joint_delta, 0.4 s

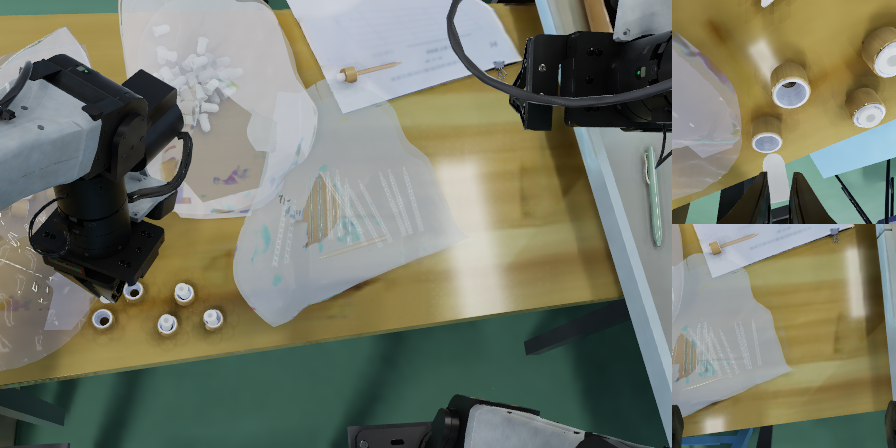R joints -13 78 98 -84 -5 -12, 278 -299 314, 46 -1 -89, 1 -100 2, 98. L joints -32 100 65 -72 8 -6, 187 108 69, -30 4 -95, -40 -91 9, 13. Camera -1 -6 719, 36 -18 -91, -7 -98 17

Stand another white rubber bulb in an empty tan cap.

L506500504474503501495
